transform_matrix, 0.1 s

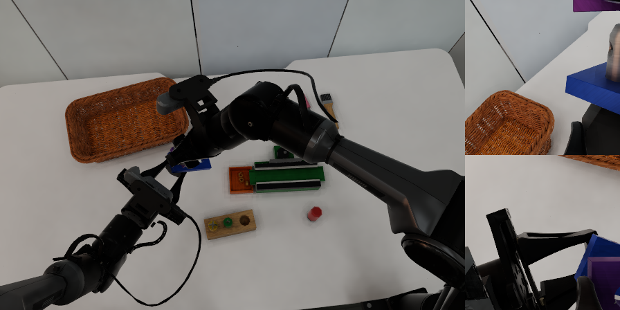R 329 78 275, 15 50 -85, 52 -77 -36, 40. L 327 118 191, 77 -56 -32, -64 -70 -31, 34. Camera 76 34 846, 38 -6 -92, -14 -99 0
right matrix: 0.838 0.524 0.151 0.329 0.392 -0.771 0.502 0.078 0.380 -0.362 -0.851 0.275; gripper: 0.040
left matrix: 0.049 -0.642 0.765 0.327 -0.447 -0.699 -0.558 0.118 0.893 -0.315 -0.322 0.191; gripper: 0.034

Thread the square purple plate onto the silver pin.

right matrix: 0.842 0.517 0.154 0.331 0.388 -0.780 0.491 0.077 0.374 -0.354 -0.857 0.271; gripper: 0.000
left matrix: 0.049 -0.642 0.765 0.327 -0.447 -0.699 -0.557 0.118 0.893 -0.315 -0.321 0.190; gripper: 0.000
